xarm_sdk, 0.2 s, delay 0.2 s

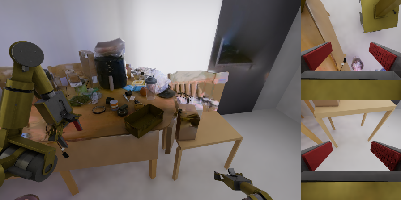R 553 -434 -235, 72 -4 -69, -2 -100 4, 83. L 474 320 139, -3 -17 -99, -98 18 0, 83. Base. Head 0 32. Camera 53 0 587, 85 0 -52, 0 -100 0
right.set_servo_cartesian([553.4, -434.3, -234.7, 177.0, -46.2, 1.3])
right.set_gripper_position(850)
left.set_servo_cartesian([474.5, 319.7, 139.0, 179.8, -9.8, -100.5])
left.set_gripper_position(850)
base.move(0.0, 0.0, 0.0)
head.move(0.0, 31.8)

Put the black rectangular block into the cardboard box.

right.set_servo_cartesian([553.2, -434.5, -234.8, 177.0, -46.1, 1.3])
left.set_servo_cartesian([474.5, 320.0, 138.8, 179.8, -9.8, -100.4])
base.move(17.4, 8.5, -2.0)
